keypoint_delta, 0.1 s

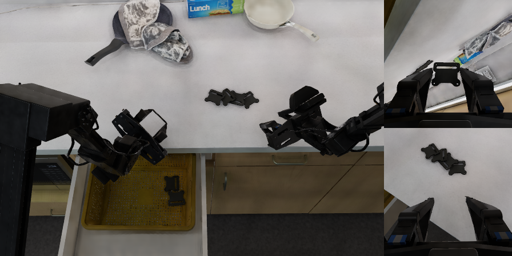R 195 778 472, -42 62 66, 84 -1 55, 58. L -109 772 473, 27 52 81, -67 -51 55, 48. Camera 845, -2 87 50, 100 2 0

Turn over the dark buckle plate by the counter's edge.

R500500500496500498504500502 L501517494502520486502473516
